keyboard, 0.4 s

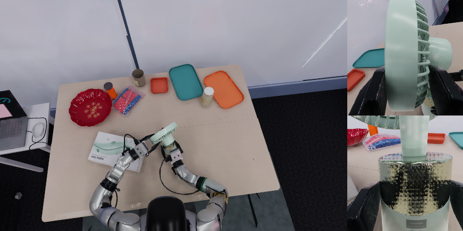R -43 1011 287, -44 5 90, 90 2 44, 67. L -97 881 275, 77 9 63, 57 33 -75, 40. Camera 1076, -1 91 41, 100 1 0

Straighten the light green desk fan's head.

R> x41 L> a2 f9 w3 k12 l9 x40
